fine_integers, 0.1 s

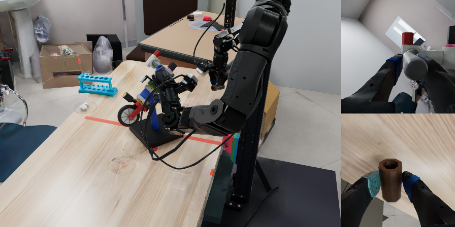R 184 -301 49, 6 1 -100, 72 -69 3, 25. L 298 44 275, 48 -77 42, -29 -59 -75, 15. Camera -55 1004 776, 27 -79 -55, -95 -32 0
18381,-30105,4889,28763,12277,900,2472,29837,4425,27495,9052,-14078,26254,1474

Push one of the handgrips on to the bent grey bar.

21899,-27062,8425,27445,14040,3458,0,29841,4423,27496,9059,-14072,26247,0
